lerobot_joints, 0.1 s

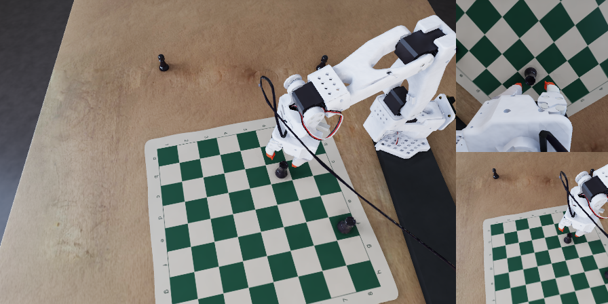R joints -17 8 9 74 -45, 199 56 45, -2 -1 -100, 86 -51 -1, 34. Camera 293 285 493, 0 -48 -88, -100 5 -3
{"j1.pos": -17.0, "j2.pos": 7.6, "j3.pos": 9.0, "j4.pos": 73.6, "j5.pos": -44.8, "grip.pos": 29}

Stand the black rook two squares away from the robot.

{"j1.pos": -17.7, "j2.pos": 6.2, "j3.pos": 3.7, "j4.pos": 78.5, "j5.pos": -45.6, "grip.pos": 30}
